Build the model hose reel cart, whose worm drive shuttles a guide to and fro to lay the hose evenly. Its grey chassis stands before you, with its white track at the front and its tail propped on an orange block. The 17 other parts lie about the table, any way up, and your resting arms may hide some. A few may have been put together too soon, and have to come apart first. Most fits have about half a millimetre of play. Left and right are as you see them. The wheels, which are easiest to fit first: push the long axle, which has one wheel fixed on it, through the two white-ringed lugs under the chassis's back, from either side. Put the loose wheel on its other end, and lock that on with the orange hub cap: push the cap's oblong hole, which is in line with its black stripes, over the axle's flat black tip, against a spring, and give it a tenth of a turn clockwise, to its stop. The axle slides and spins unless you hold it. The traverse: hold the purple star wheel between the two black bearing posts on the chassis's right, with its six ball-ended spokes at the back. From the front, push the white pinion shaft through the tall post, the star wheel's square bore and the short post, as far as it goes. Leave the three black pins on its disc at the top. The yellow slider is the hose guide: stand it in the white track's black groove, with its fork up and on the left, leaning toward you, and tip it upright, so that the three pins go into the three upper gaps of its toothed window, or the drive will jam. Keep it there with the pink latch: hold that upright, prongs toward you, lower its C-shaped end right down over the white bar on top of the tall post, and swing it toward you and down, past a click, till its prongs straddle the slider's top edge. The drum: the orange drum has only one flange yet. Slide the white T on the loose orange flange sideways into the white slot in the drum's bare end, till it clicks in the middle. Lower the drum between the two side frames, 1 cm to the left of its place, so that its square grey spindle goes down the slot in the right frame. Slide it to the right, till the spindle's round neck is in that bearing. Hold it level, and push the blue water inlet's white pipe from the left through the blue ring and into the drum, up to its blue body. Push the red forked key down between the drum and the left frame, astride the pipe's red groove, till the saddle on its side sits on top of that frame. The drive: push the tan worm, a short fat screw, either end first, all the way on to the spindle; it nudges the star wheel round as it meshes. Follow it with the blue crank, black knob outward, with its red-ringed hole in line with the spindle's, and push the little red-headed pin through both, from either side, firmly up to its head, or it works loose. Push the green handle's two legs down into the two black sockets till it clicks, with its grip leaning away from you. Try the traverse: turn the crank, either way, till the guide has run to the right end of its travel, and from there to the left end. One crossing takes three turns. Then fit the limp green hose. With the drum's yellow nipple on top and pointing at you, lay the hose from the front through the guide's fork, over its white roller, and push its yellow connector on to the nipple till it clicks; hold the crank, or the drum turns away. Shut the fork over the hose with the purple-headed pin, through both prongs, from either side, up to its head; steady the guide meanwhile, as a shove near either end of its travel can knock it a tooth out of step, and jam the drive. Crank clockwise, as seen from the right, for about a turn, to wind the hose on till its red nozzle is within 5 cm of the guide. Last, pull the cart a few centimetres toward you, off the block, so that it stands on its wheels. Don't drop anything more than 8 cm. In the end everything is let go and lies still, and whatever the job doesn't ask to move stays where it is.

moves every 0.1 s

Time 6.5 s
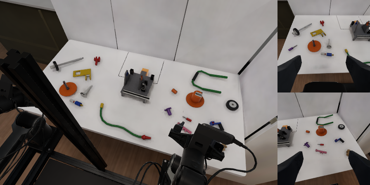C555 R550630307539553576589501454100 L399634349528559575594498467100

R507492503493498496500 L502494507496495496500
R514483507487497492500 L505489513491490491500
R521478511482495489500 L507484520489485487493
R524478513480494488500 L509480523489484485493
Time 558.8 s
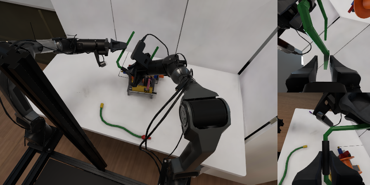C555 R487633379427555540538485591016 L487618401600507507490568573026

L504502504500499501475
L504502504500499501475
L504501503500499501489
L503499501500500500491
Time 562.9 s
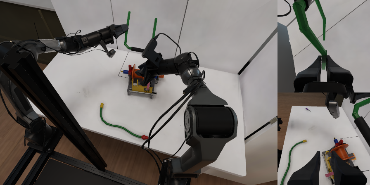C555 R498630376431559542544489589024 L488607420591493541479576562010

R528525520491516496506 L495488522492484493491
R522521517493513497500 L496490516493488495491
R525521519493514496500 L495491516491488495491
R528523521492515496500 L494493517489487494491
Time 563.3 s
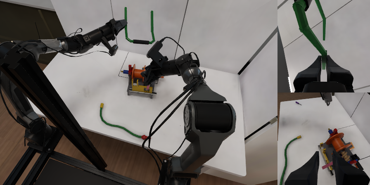C555 R506638381440566545557496582029 L486606428582492557474583549010

R523517518494513496500 L496494512492490496491
R525518520494514496507 L495496511490489495491
R527520521493516496507 L495499511487489494491
R523516518495513496500 L497499507489492496491
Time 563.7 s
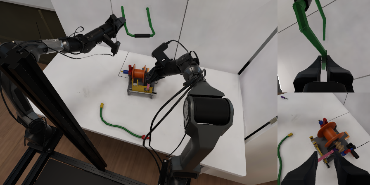C555 R514645385450573547569501572036 L483606433573495568473590535010

R526519520494514496500 L497501505487492495491
R529520522493515495500 L498504504485492495491
R523516519495512496500 L500502501488494496491
R526518519494514496507 L501504499486495495491
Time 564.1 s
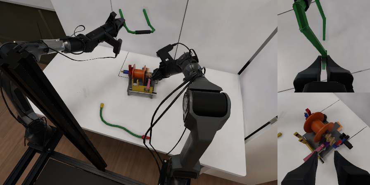C555 R521651389459579546578504562038 L482609436566503575475595518010

R528520521493515496507 L502507497484495494491
R523515518495513497500 L503504495487497496491
R526517519494514496500 L506506492485498495491
R528520521493515495500 L508508489483498494491
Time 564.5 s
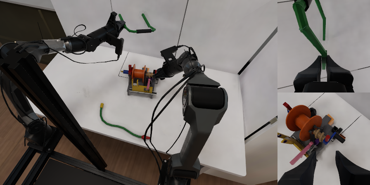C555 R529657394468584544587507550042 L482614436562512577480598501010

R523515518495512496500 L508504489487499495491
R525518518494513496507 L510506489485501495491
R528519520494515495507 L512507489482502494491
R522515517495512496500 L511504490486502495491
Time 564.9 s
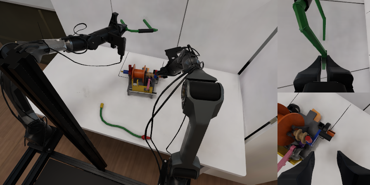C555 R537663399479589541594506535049 L484617433562522575486598484010

R514509510497507497500 L511506492484503495491
R505503506 L512508495481503495491
R502500505 L512509498477504494491
R501500505 L509510500476504495491
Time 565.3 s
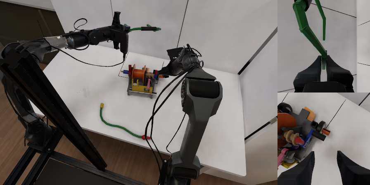C555 R539664399482590540595506531049 L488619432565533569491593464010

R501500504 L506510501475503495491
R500500504 L504509500475503496491
R500500503 L501509499474502496491
R500500502 L499509497474501498491
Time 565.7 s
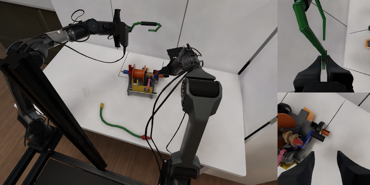C555 R539665400482590540595505531049 L489621434568545557496580441010

L495509495474500499491
L493509494474499500491
L489509493474499501491
L487509493474498502491
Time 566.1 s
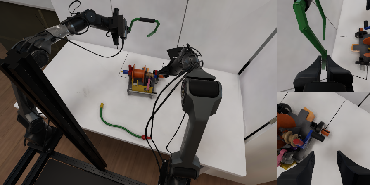C555 R539665400482590540595505531049 L487623433569558544499561421010

L485509491474498503491
L483509489474497504491
L484514487475499504491
L486519485476501503491
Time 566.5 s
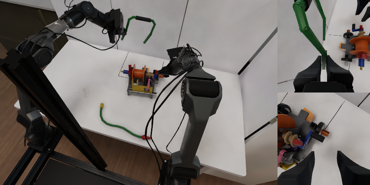C555 R539665400482590540595505531049 L483625431566568531501540409010

L492527482478505500491
L498531480479509496491
L504533480481511491491
L507535479482513488491
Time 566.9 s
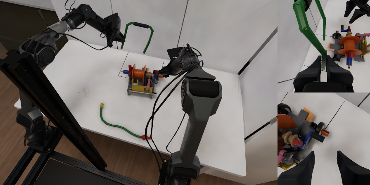C555 R539665400482590540595505531049 L482635427572569510497517402010

L507533481484512484491
L507529483486510482491
L513524485488509484491
L520520487490508486491
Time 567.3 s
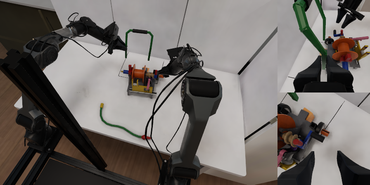C555 R539665400482590540595505531049 L485645424583555495491505401010

L523518486492508491491
L522515485495507495491
L520510485497507498491
L516505486498507499491
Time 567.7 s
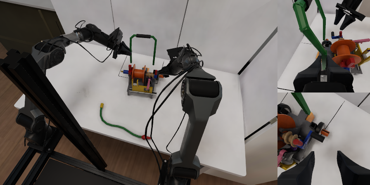C555 R539665400482590540595505531049 L491651423586551490488500401010

L511504489499505499491
L506506489498504499491
L504506490499504499491
L504508490499504499491
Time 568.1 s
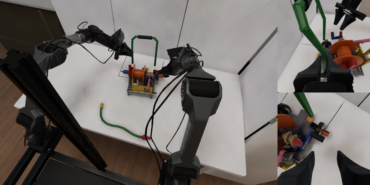C555 R539665400482590540595505531049 L492653423586550488486500401010

L504510490498503500491
L504511490498503500491
L503508490498503500491
L503505490499503500491
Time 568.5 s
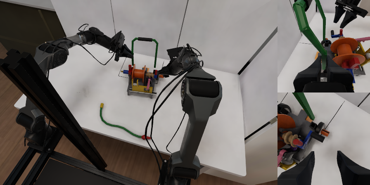C555 R539665400482590540595505531049 L492655422586550488486500401010

L503502490499503500491
L503501491499503500491
L503500491498503500491
L503500490498503500491
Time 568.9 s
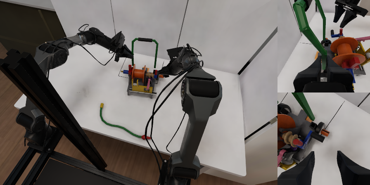C555 R539665400482590540595505531049 L492656422586550488486500401010

L503500491
L501500493
L500500495
L499500497
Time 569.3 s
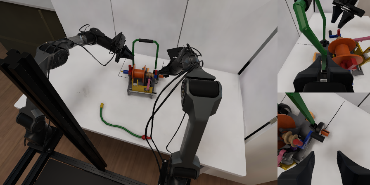C555 R539665400482590540595505531049 L493656420585550485484499401010

hold
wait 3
L499502501
L498505501
L498505501
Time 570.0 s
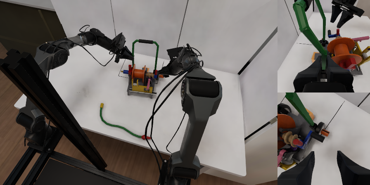C555 R539665400482590540595505531049 L493656420585550484483498401010

L499506502
L499507503
L499509503
L498511503
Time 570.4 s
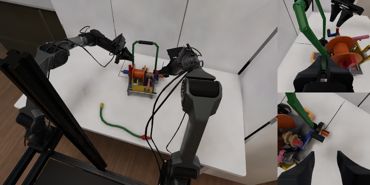C555 R539665400482590540595505531049 L493658419585550484482498402010

L498512504
L499512505
L498511505
L498514505
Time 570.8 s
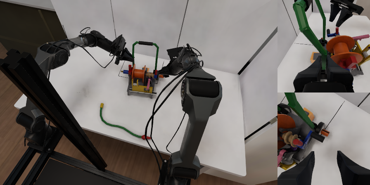C555 R539665400482590540595505531049 L493658419586548483482499402010

L497517506
L497517506
L497520506500498502491
L497523506500498502491
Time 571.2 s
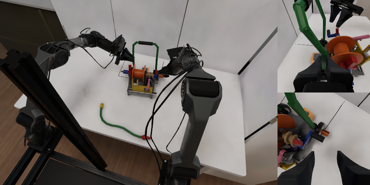C555 R539665400482590540595505531049 L494658419587547484482499402010

L496523505500498503491
L496525505500498503491
L496528505500498504491
L496529505500498504491
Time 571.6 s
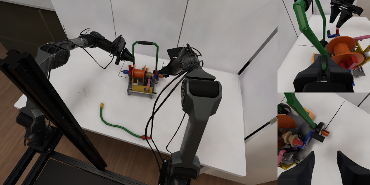C555 R539665400482590540595505531049 L494658419587546484482500402010

L496528504499498504491
L496528504499498505491
L496528504499498505491
L496528503499498505491
L495528503499498505491
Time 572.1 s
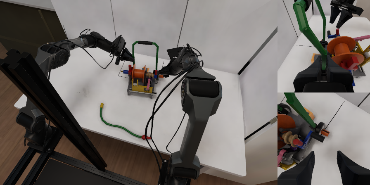C555 R539665400482590540595505531049 L494658419588545484482500402010

L496528503499498505491
L500500500500500500491
hold
L500504501
L500504501
L498498502501499504491
L496491503501498506491
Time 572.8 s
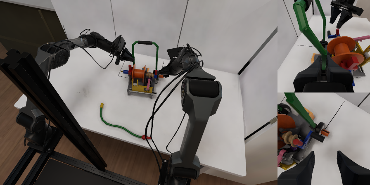C555 R539665400482590540595505531049 L493658419587546484482499402010

L496494503501498506491
L497498504501498505491
L499498505502499502491
L500497505
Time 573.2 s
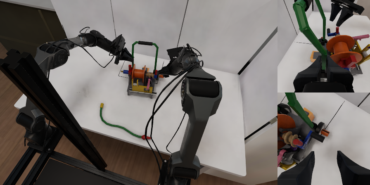C555 R539665400482590540595505531049 L492658419585549484483497402010

L500497504
L500497504
L500497504
L500497504
L500497504
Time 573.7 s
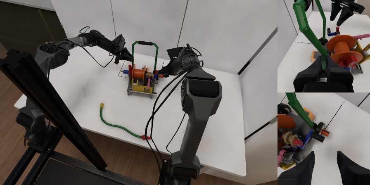C555 R539665400482590540595505531049 L492658419585550484483498402010

L500497503
L500498502
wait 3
L501499500
L502499499
L502499499
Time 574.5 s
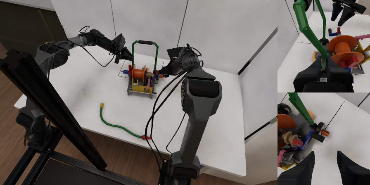C555 R539665400482590540595505531049 L493658420585550485483499401010

L501499498
L501502498
L501505499
L501508499
L501510498
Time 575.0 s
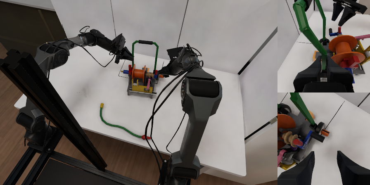C555 R539665400482590540595505531049 L493658421585550486484499401010

L501513498
L501515497
L501514497
L500517497
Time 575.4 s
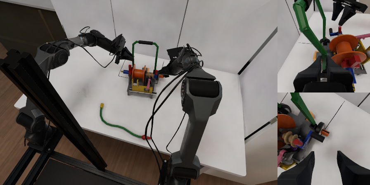C555 R539665400482590540595505531049 L493659421586550486484501401010

L500520498
L500520498
L499523498
L499525498498499502491
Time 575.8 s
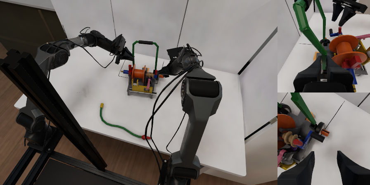C555 R539665400482590540595505531049 L493658421586549486483502401010

L498526498498499502491
L498529497497499503491
L497532497497500503491
L497532497497500504491
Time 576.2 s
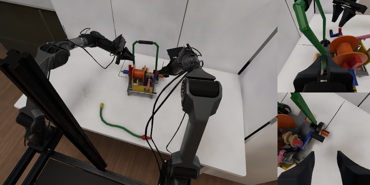C555 R539665400482590540595505531049 L494658421587547487483503401010

L497532497497500504491
L496532497496499504491
L496531497496499504491
L496532497496500505491
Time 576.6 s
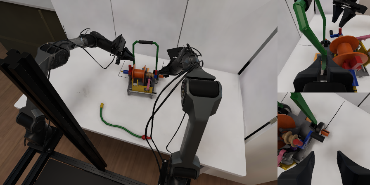C555 R539665400482590540595505531049 L494658421588546487484503401010

L496532497496500505491
L496531497496500505491
L496531497497500505491
L496531497497500505491
L496510496497500505491
L496489495497500505491
L496494496497500505491
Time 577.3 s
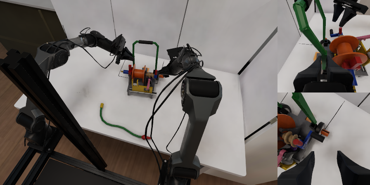C555 R539665400482590540595505531049 L493658421586549487485501401010

L497500497498501503491
L499501496
L500501496
L500501496
L500501496
L500501496
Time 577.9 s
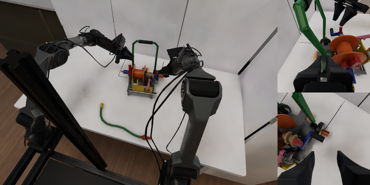C555 R539665400482590540595505531049 L493658421585551488485501401010

L500501496
L500501496
L500501498
L500502499
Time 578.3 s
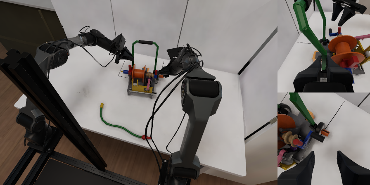C555 R539665400482590540595505531049 L493658420585550486484500401010

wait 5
L500500499
L501500499
L501501498
L501501498498500500491
L501501498
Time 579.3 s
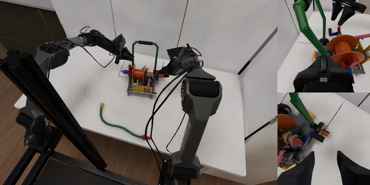C555 R539665400482590540595505531049 L493658420585550486483500401010

L501501498
L501500498
hold
hold
hold
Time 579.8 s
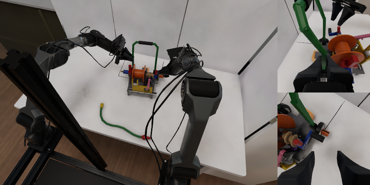C555 R539665400482590540595505531049 L493659420585550485483499401010

L501501499
L500502499
L500503500
L499505500
L499506500
L499506500
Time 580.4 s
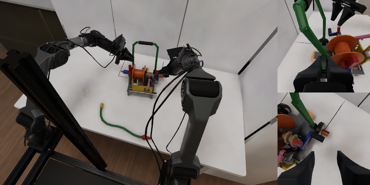C555 R539665400482590540595505531049 L493659420585550485484498401010

L499506500501500500491
L498507500
L499508500
L500500500
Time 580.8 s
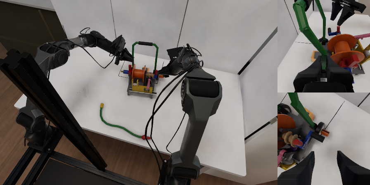C555 R539665400482590540595505531049 L493659420586549485483499401010

L500500500
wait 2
L499501501
L499501501
L499502501
L498503502
L499505501
L499506501
L498507501
L499508501
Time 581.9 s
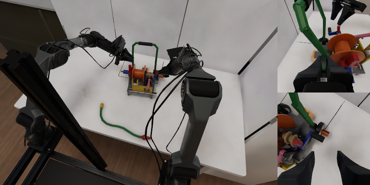C555 R539665400482590540595505531049 L493660420586550485483499401010

L499509501
L499509501
L499509501
L499509501
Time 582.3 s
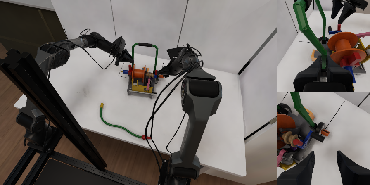C555 R539665400482590540595505531049 L492661420585550485484499401010

L499507501
L499506501
L499505501
L499504501
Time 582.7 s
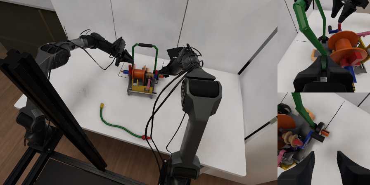C555 R539665400482590540595505531049 L493662420585550485484499401010

L499503501
L499503501
L499502501
L499502500
L499502500
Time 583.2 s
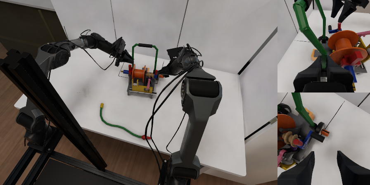C555 R539665400482590540595505531049 L492662420586550485483499401010

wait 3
L499503501
L499504501
L499507500
L499509501
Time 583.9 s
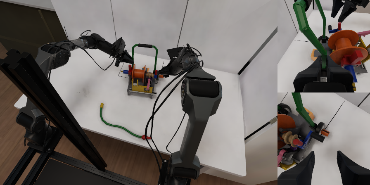C555 R539665400482590540595505531049 L492663420586549485484499401010

L499511501
L499511501
L499510500
L499511500
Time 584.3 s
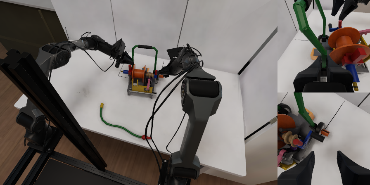C555 R539665400482590540595505531049 L492665420586549485484499401010

L499514500
L499516500
L500516501
L500516501
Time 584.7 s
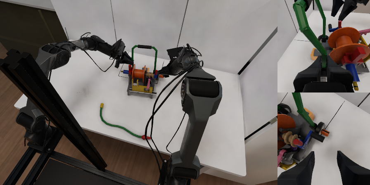C555 R539665400482590540595505531049 L492665420587548485483500401010

L500516500
L500515500
L500515500
L500515500
L500516500
L500515500
R500485500 L499512500
R499470500 L498510499
R499472500 L498510499
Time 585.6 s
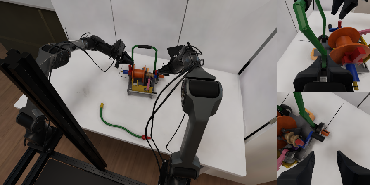C555 R539663400482590540595505531049 L492665420587548485483500401010

R498465499 L498510499
R498462499 L498510499
R493466503501504500500 L498510499
R488473507502508500500 L498510499
